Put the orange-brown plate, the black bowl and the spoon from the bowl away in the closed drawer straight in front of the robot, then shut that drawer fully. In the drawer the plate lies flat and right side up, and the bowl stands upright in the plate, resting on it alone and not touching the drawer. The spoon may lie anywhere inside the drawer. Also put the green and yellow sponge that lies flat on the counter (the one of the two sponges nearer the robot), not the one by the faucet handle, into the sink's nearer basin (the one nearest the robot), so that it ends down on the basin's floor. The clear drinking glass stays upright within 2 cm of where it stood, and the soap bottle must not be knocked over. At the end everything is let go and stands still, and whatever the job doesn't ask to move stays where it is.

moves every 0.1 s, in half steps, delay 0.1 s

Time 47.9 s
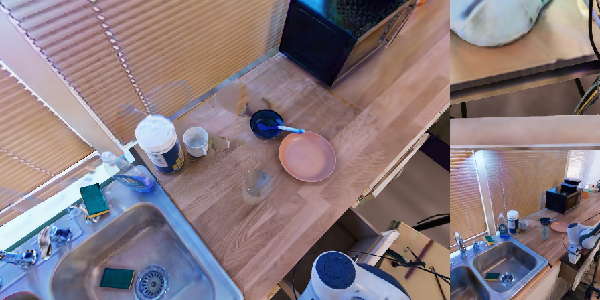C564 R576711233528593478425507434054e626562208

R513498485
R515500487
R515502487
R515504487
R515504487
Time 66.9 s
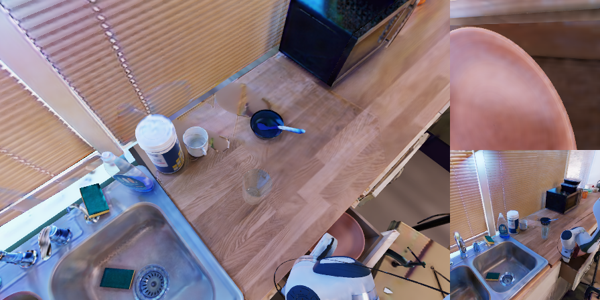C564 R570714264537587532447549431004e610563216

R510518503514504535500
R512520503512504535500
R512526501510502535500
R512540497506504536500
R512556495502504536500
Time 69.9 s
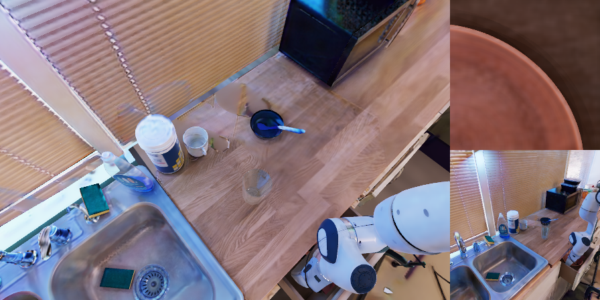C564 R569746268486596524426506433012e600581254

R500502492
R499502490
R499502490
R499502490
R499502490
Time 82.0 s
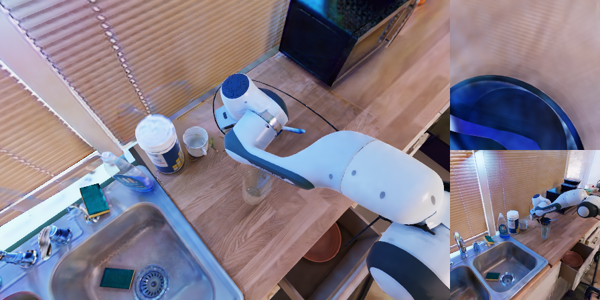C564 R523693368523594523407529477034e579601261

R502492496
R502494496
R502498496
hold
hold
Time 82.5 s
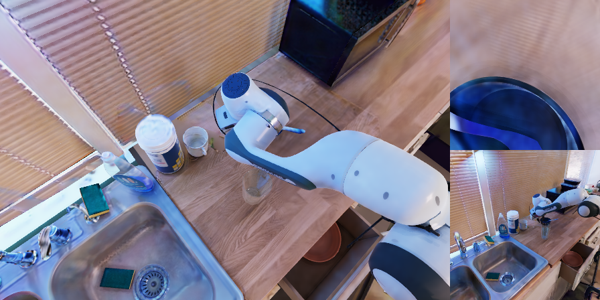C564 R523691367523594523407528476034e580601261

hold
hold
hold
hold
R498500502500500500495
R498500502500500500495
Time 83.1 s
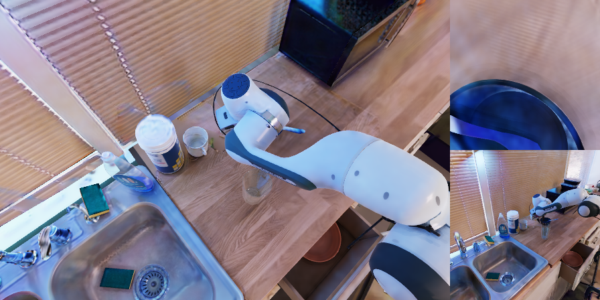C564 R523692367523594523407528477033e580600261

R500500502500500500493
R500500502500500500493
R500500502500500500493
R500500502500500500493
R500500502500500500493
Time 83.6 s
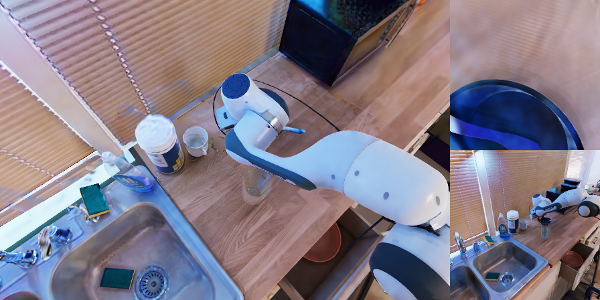C564 R523692367523594523407528477020e580600261

R500500502500500500493
R500500502500500500494
R500500502500500500495
R500500502500500500495
R500500502500500500495
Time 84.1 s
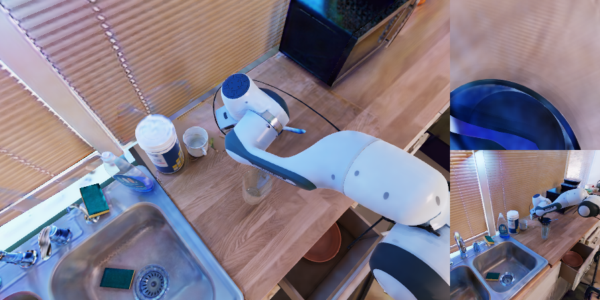C564 R523692367523594523407528477008e580600261

R498500502500500500495
R498500502500500500495
R498500502500500500495
R498500502500500500506
R498454502
R498406500
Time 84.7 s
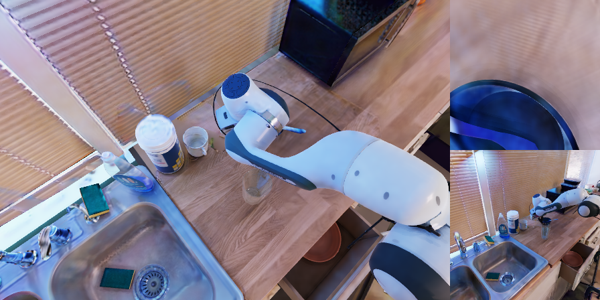C564 R523691367523594523407529477007e580600260

R509368485
R518346469498496498500
R535378444496490498500
R546420425494486496500
R559462408494484494500
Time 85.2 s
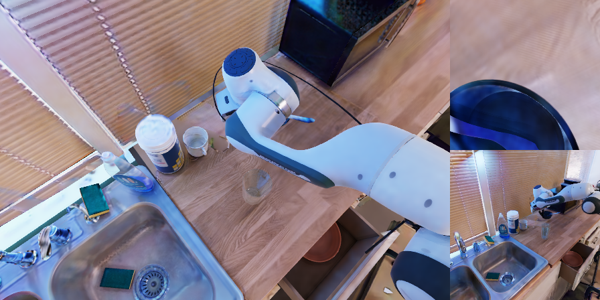C564 R524670365523594524407528478007e584592257

R551490421494486494500
R553504419494486496500
R555508417496484498500
R561510408496484498500
R552506423496486498500
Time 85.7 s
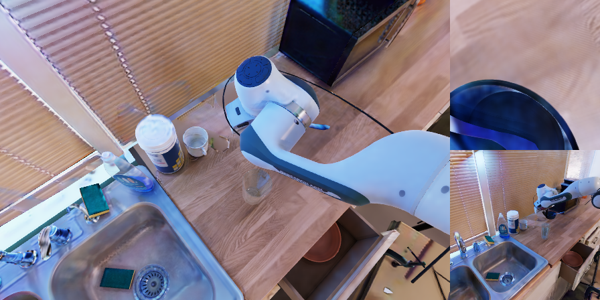C564 R532667353524594523409530473007e591581248

R555502419496486498500
R557502415496484498500
R563504408496482498500
R554502425498484498500
R556502423498486498500
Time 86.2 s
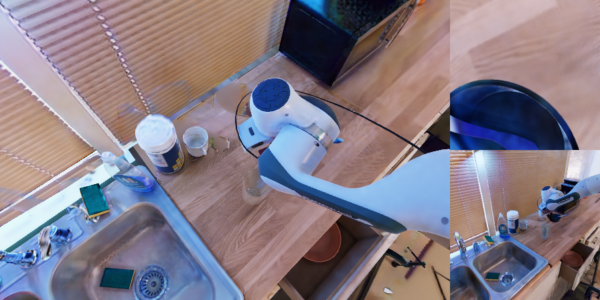C564 R540669340525594522411531467007e598573239

R557502419498484498500
R563504410496484498500
R552502427496486500500
R556500425498486500500
R558500423498484500500
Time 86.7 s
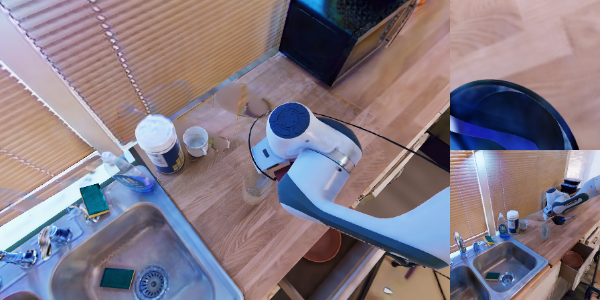C564 R548670327526594522413532462007e605567230

R563502412498484500500
R552502429498486500500
R556500425498486500500
R558500423498484500500
R561502414498484500500
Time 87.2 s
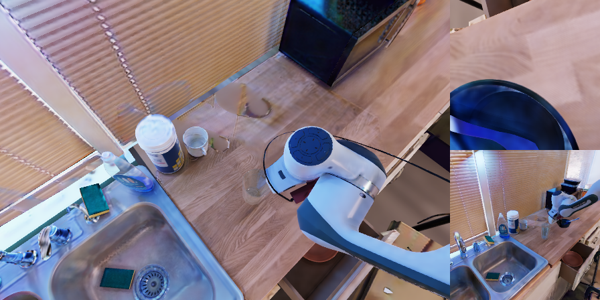C564 R556671315526594521416533457007e613563220

R550500429498486500500
R552500425498486500500
R553500421498484500500
R557502413498484500500e580498423
R546500427498486502500e570500436
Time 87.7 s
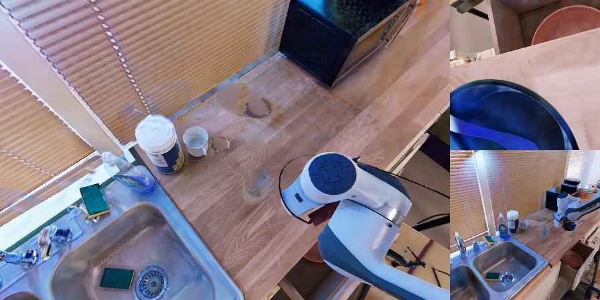C564 R564672303527594521419534452007e620562210

R548500423498486504500
R549502419498486502500
R555504413496484502500
R546504427496486502500
R545504421496486502500
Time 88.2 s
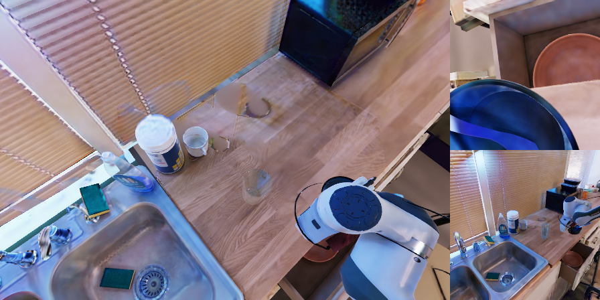C564 R571674291527594521422535447007e629562200

R543506413496484500500
R544510403494484500500
R535506418496486500500
R529508414494486500500
R523512407494486500500
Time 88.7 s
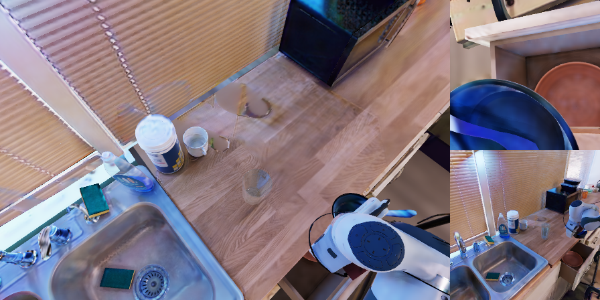C564 R578676278529593522427536442007e639565191

R520518399492486500500
R515516411492488502500
R511516417492490502500
R508514425492492504500e565528480
R504514430492494504500e559524489
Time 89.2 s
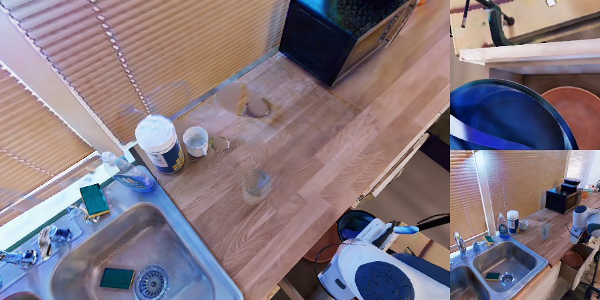C564 R581679266531592524433539437007e647568185

R502514436492496504500
R501512442492498504500
R501510448492500506500
R501508452492500506500
R501508454494500506500
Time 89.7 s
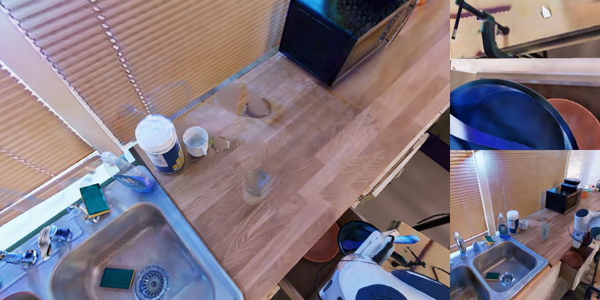C564 R581681259531592524436539434007e652570185

R501506456494500504500
R501508456494500504500
R502506460494500506500
R502504466494502506500
R502502470494502506500
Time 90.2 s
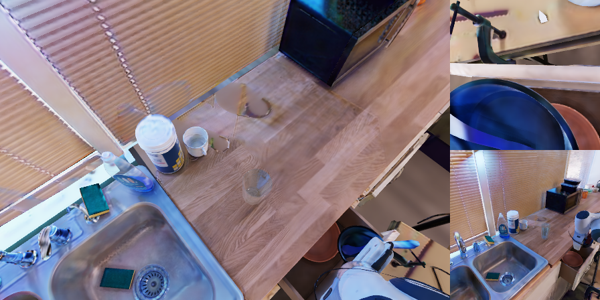C564 R581682256532592524437540433007e653570185

R502502472494502506500
R502502472492502506500
R502502472492502506500
R503500478494502506500
R501498486496500506500
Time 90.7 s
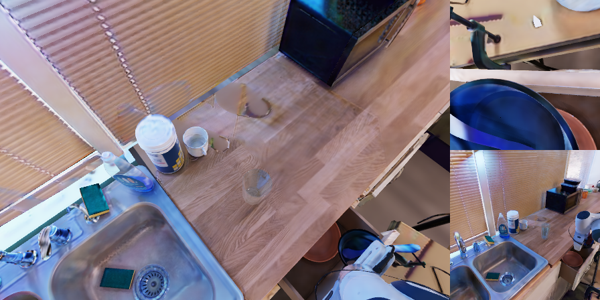C564 R581682254531592522436538433007e654571185

R502498494
hold
hold
hold
hold
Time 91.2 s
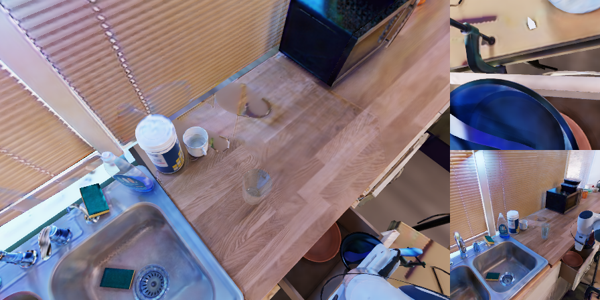C564 R582682252529593522435536433007e658573183

hold
hold
hold
hold
hold
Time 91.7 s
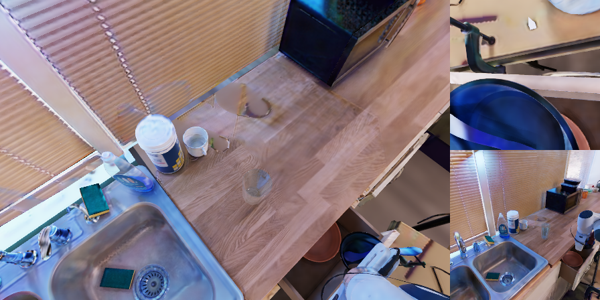C564 R582682252529593521435535432007e657572184

hold
R496532502495500490500
R498562502489498483500
R496574504487498481500
R495590510489498479500
R495596520491498480500
R494580528495500484500
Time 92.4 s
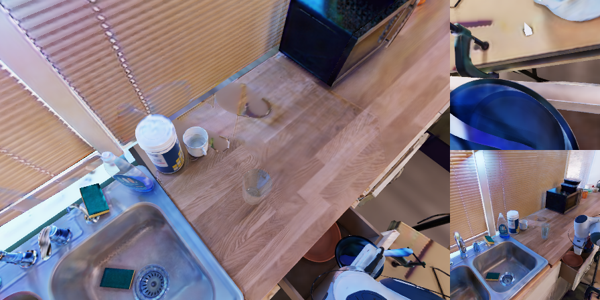C564 R582692250534593515439534429007e647567190

R496582536499500486500
R496584542503502490500
R496568538506502494500
R496576536506502494500
R496582538506500496500
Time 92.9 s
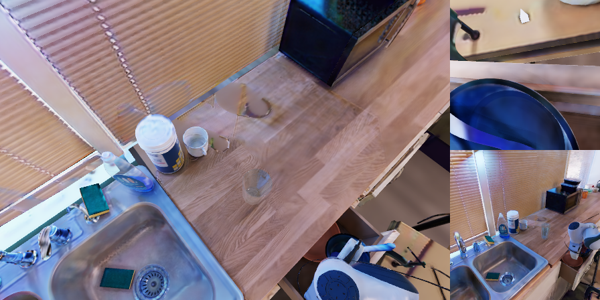C564 R582706254539591512441535427007e627562203

R496570532506500498500
R494578534508500502500
R490584539510500505500
R492568531510500505500
R490562529511500511500
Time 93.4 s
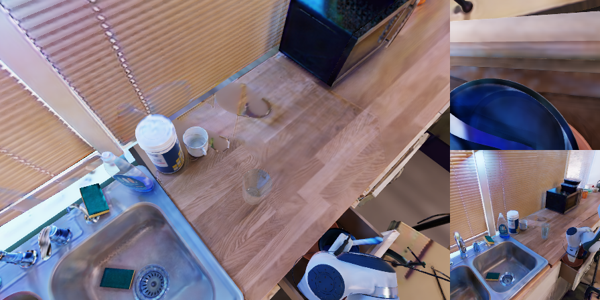C564 R582718260538591516441537428007e613563215

R484554529515500519500
R482544531519500525500
R483538525520500529500
R483532521518500529500
R481528517518498529500
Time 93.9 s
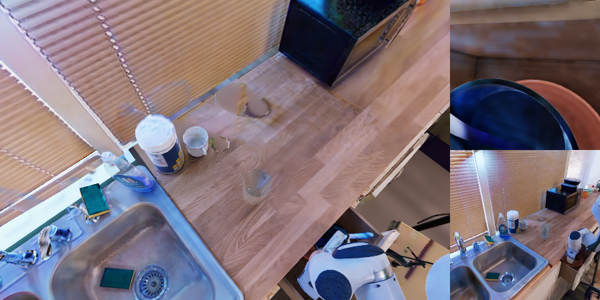C564 R579726266527592527438538432007e607565225

R479530515516498529500
R477534513514500529500
R479550511508502528500
R482560507503502524500
R486560501499502520500
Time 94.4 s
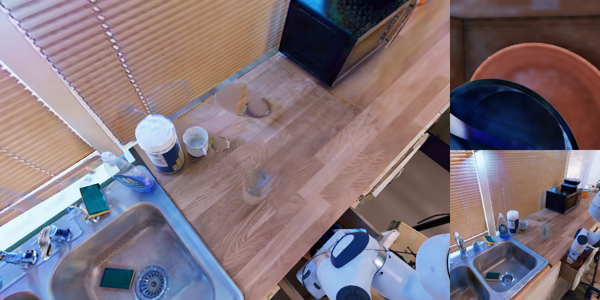C564 R576729272510591541432537436007e603568231

R490560495493502512500
R491554488490502507500
R491546486490502505500
R493538482490500505500
R495534482492500506500
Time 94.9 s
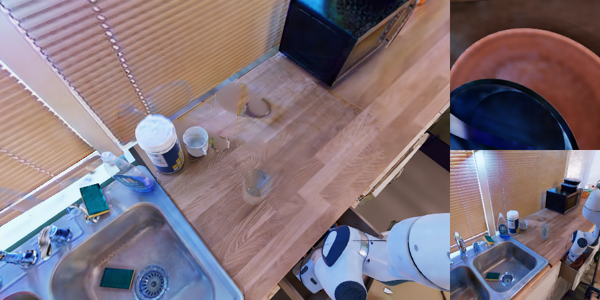C564 R575737274507591541429533438007e597573240

R497532482492500506500
R497532482492502504500
R497530482492500504500
R497524480492500504500
R497518480492500504500
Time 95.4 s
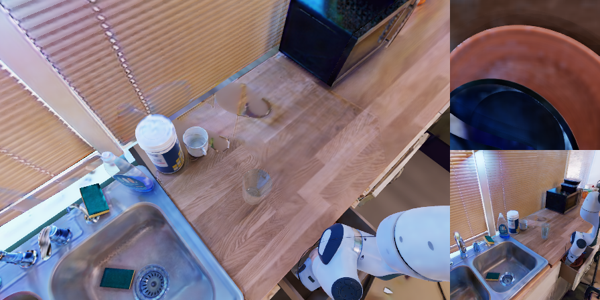C564 R575741275507592540429532437007e595576243

R497514478494500504500e488508507
R497510478494500504500e490506505
R499510478494500504500
R499508480494500504500
R499506486
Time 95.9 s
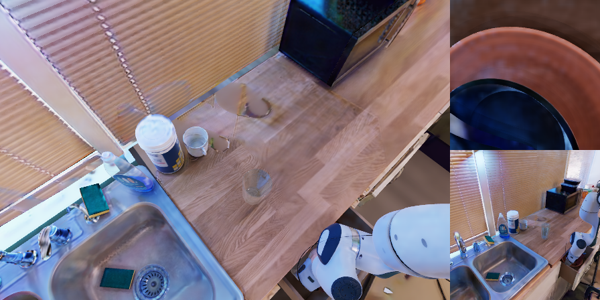C564 R575742274506592538428531437007e594577244

R500504492
R498502496
hold
hold
hold
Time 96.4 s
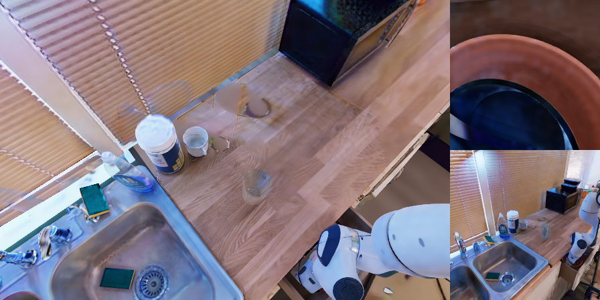C564 R574743272505593537428529437007e593578245

hold
hold
hold
R502500502500500500516
R502500502500500500516
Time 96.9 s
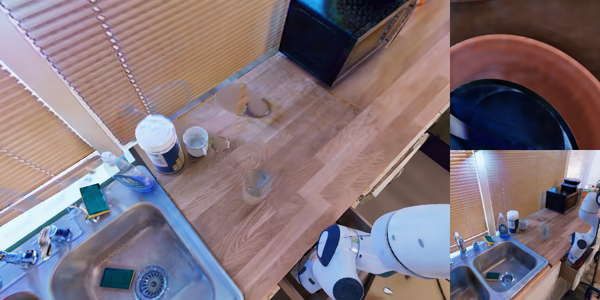C564 R574743272505593537428529437010e593578245

R502500502500500500509
hold
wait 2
R499472490500500498500
R499446480498500496500
R500420474498502494500
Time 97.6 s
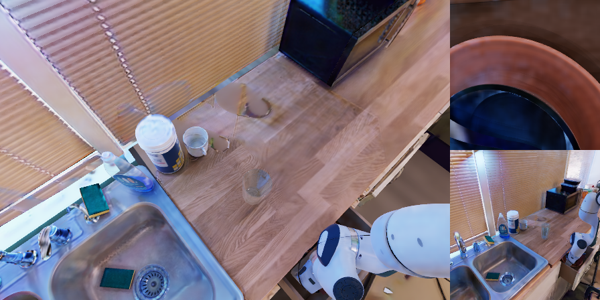C564 R574743272505593536428528437022e594577244

R504396470500502492500
R529392474503504482500
R553396479504506474500
R575410486506506464500
R586420489506508460500
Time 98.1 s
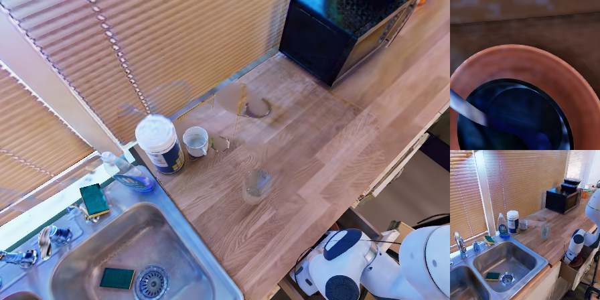C564 R574731270515593533428534439022e601569233

R589420485502510458500
R589414481498512458500
R584394471484512465500
R578374461474512473500
R571366444465512484500
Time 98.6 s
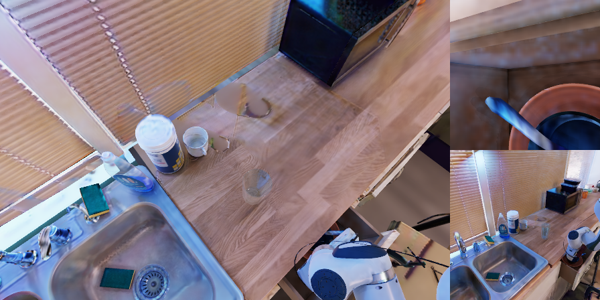C564 R587718271541586529434550444022e612564219

R566366428459512492500
R561394406456512497500
R554422389454512499500
R542454397460508500500
R538474392460508498500
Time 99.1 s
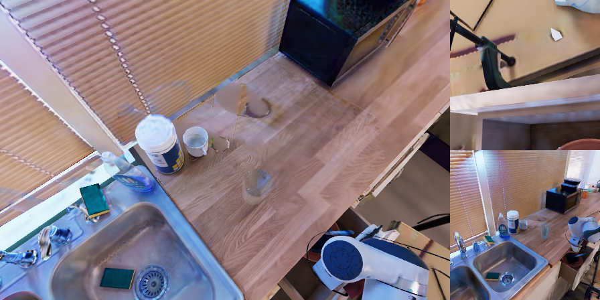C564 R595697262550586507432544442022e634562203

R537484386456510497500
R536488390458508496500
R536494388456508497500
R535498382452508499500
R530500396458508502500
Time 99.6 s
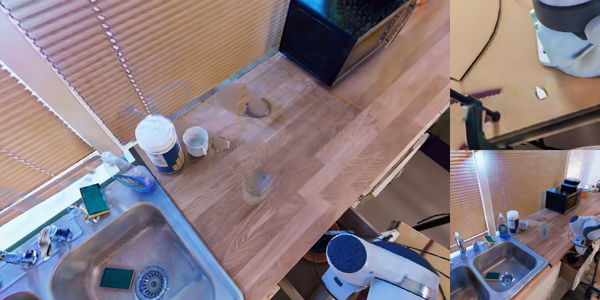C564 R601695247554583486429535439022e639563202

R527526410458506508500
R524544423459504512500
R522554429459504514500
R516558439463502512500
R513554449469502510500
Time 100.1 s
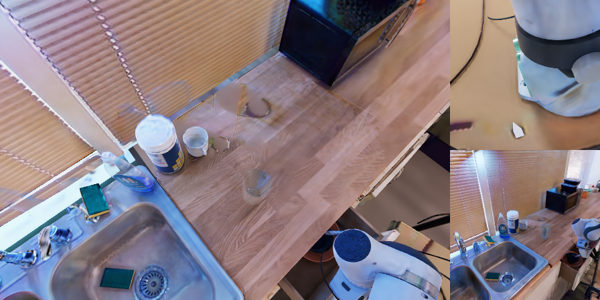C564 R606700237551581469426521436022e639563205

R508546457473502510500
R506538462474502508500
R504532464476502507500
R504526464478500507500
R502522466480500507500
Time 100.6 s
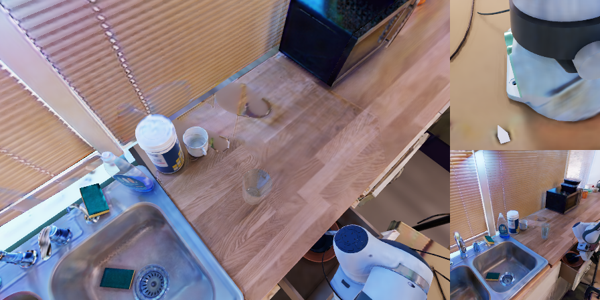C564 R608708235548579462426513435022e631562211

R500520466480502509500
R500520466480502509500
R500516466482502509500
R498512468484502507500
R498506468486502505500
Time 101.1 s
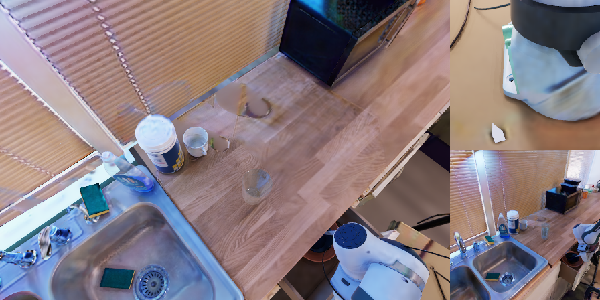C564 R608712234546578459425509434022e627562214

R496502468486502505500
R496502470486502507500
R494500470486502507500
R498500474488500505500
R501500480492500502500
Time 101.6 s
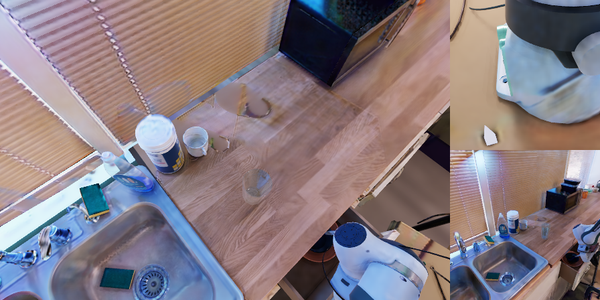C564 R608712232545578456425506434022e626562215

R503500488
R502498494
hold
hold
hold
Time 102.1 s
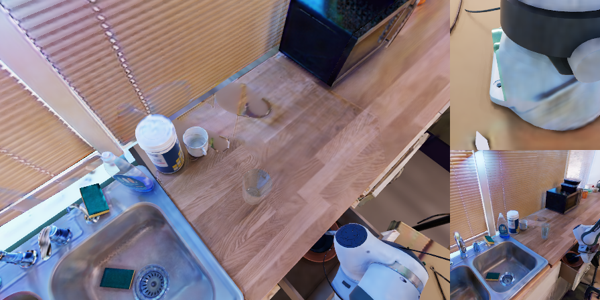C564 R608713230544577453425503434022e626562215

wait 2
R479498525508500506540
R459498548517500513540
R453498555519500515535
R444496565525498519515
R438494572527498520505
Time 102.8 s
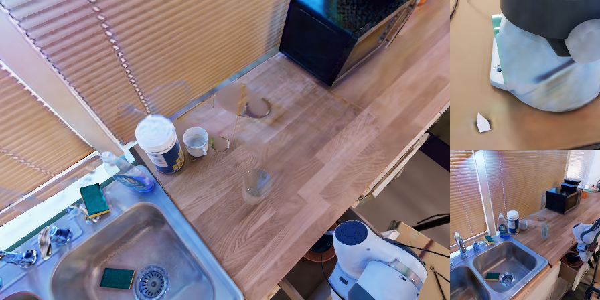C564 R604713234541580457425503434070e626562215

R440492570527498518500
R431490584533498522500
R427488592535498522500
R439488582533498518500
R435488586533498520500
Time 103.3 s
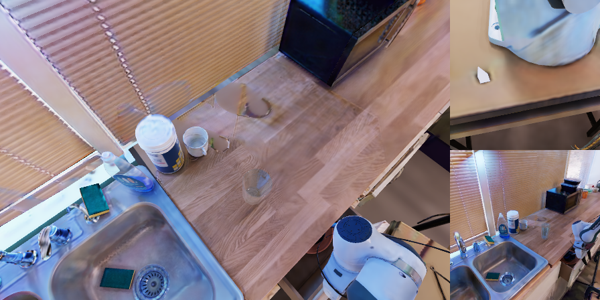C564 R595714244531589466425502434072e627562215

R431486588537498522500
R446486573531498516500
R444486573531500516500
R448486571529500516500
R448486569529500516500
